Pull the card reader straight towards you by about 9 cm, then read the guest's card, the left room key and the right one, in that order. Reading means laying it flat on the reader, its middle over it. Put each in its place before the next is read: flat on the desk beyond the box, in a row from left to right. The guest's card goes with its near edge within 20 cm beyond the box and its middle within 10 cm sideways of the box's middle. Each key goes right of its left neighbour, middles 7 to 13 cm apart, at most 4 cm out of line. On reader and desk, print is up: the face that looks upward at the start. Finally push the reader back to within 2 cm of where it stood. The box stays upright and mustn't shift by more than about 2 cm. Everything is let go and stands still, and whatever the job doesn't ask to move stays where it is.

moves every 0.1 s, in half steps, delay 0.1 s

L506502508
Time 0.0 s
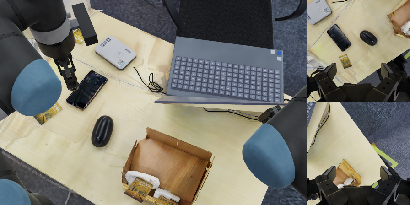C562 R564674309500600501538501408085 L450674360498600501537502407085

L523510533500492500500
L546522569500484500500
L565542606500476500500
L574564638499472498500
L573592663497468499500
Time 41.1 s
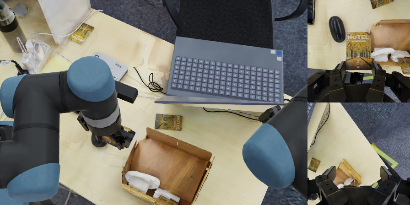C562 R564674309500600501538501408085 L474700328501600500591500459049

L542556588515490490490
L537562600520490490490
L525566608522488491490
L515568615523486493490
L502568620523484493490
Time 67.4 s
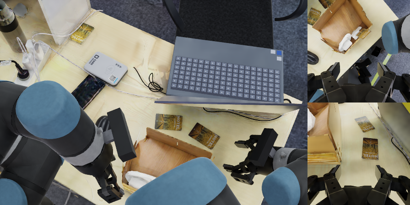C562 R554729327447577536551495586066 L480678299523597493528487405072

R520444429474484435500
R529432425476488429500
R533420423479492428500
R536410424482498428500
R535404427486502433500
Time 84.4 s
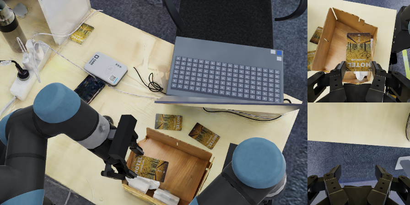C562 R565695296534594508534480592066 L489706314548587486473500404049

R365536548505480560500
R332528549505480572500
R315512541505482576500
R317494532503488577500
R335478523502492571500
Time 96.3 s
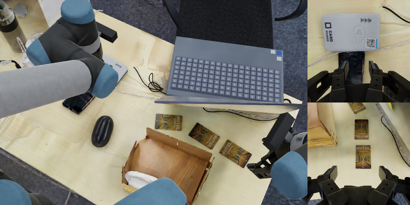C562 R569719325465590525559500581080 L455731395500600499584499446040

hold
hold
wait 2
L503520501
L503558501
L502576499
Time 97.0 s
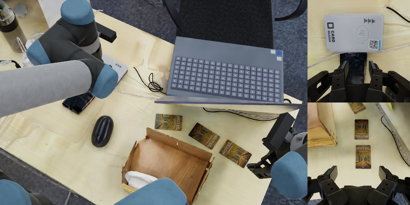C562 R569719325465590525559500581080 L454734395500600500585500447040

L499552498
L499518498
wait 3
L504502504
L508500512
L511500521
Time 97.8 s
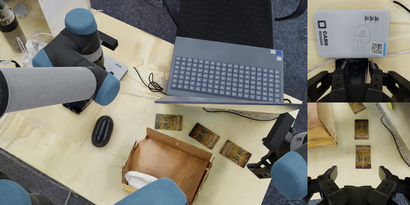C562 R569719325465590525559500581080 L455742396500600500585500447040

L508500530
L505500522
L503500523500504500500
L504500525500508500500
L506500535500510500500
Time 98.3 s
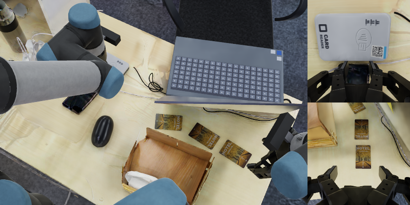C562 R569719325465590525559500581080 L456742401500600500584500446040

L505498531500506500500
L505498531500506500500
L505498531500506500500
L506500535500508500500
L505500531500508500500
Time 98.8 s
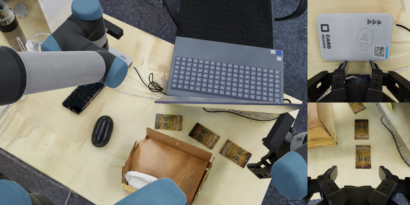C562 R569719325465590525559500581080 L457742408500600500581500441040

L503500532500508500500
L503500532500508500500
L505500531500506500500
L505500527
L503498523500504500500
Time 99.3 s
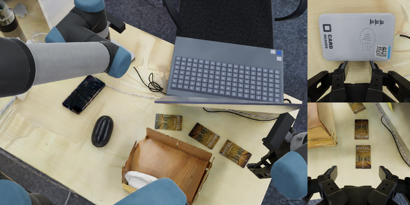C562 R569719325465590525559500581080 L458742414500600500577500436040

L501498515
L502500508
L499498498
L497494495
L496474491
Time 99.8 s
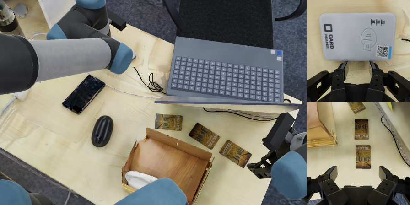C562 R569719325465590525559500581080 L459742416500600500576500435040

L495456489
L492422479500500500540
L489400474500500500540
L487384466502500499540
L487382464502500499532
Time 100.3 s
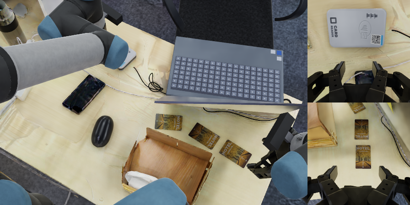C562 R569719325465590525559500581080 L456728412499600499576500435059

L487382462502500499520
L487384462500500500508
L491406469
L494426479
L497462490
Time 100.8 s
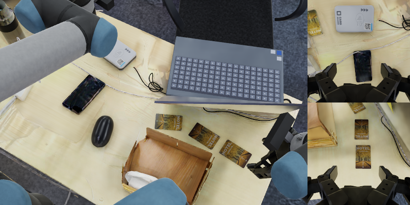C562 R569719325465590525559500581080 L453705404499600499576500435085

L501480497
L503494501
L503494501
L502494499
L502496499
hold
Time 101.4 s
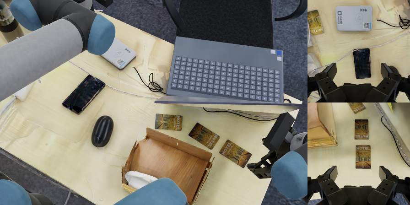C562 R569719325465590525559500581080 L453702403500600500576500435085

hold
hold
hold
hold
hold
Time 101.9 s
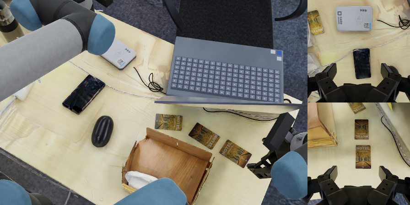C562 R569719325465590525559500581080 L453702403500600500576500435085

hold
hold
hold
hold
hold
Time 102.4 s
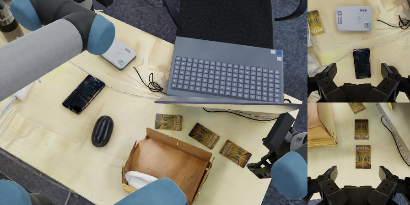C562 R569719325465590525559500581080 L453702403500600500576500435085

hold
hold
hold
hold
hold
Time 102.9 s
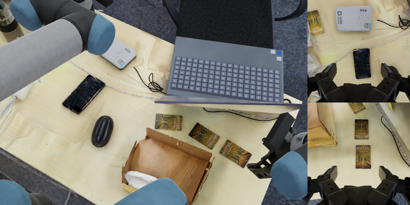C562 R569719325465590525559500581080 L453702403500600500576500435085

done
